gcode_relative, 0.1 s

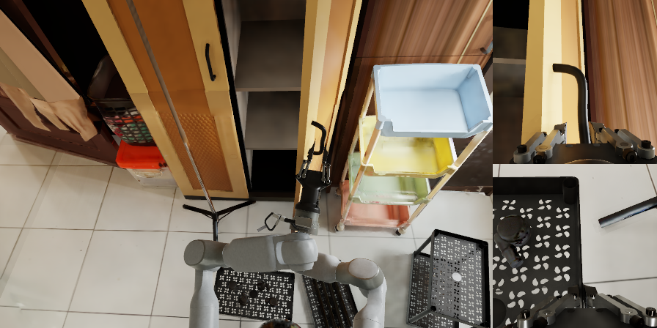R 471 149 207, 4 53 -85, 100 -7 0, 4. L 568 -98 1073, 89 -18 41, -20 -98 0, 26. Camera -6 -2 1839, 55 11 -83, 7 -99 -9

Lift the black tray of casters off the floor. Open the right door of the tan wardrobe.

T1 G91 G1 X-1.2 Y0.8 Z0.1 A0.0 B0.0 C0.4 S0.0
T2 G91 G1 X0.4 Y0.3 Z-0.3 A0.0 B0.0 C0.0 S26.6
